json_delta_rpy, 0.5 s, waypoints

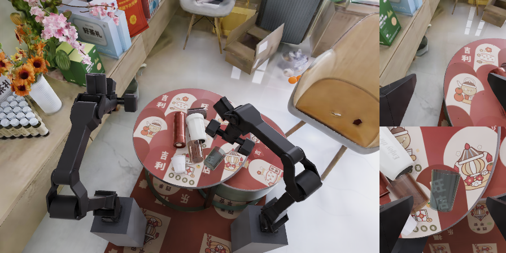R 261 -125 160, 15 7 -99, -45 -88 -13, 86. L 358 306 288, 77 -2 -63, -2 -100 1, 86. Camera -198 15 938, 57 1 -82, 6 -100 3

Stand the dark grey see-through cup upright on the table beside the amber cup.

{"right": {"position": {"x": -20.5, "y": 42.5, "z": -42.9}, "rotation": {"roll": -5.7, "pitch": 7.1, "yaw": -7.5}}, "left": {"position": {"x": 0.0, "y": 0.0, "z": -0.2}}}
